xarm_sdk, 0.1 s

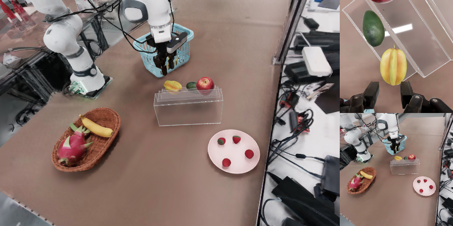R 490 74 169, 0 0 -100, -24 -97 0, 35. Camera 881 -603 739, -36 56 -75, 91 40 -13
arm.set_servo_cartesian([489.8, 74.3, 169.0, 180.0, -0.1, -13.7])
arm.set_gripper_position(469)

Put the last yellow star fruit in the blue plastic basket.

arm.set_servo_cartesian([500.1, 70.0, 128.7, 179.8, -0.1, -14.3])
arm.set_gripper_position(465)
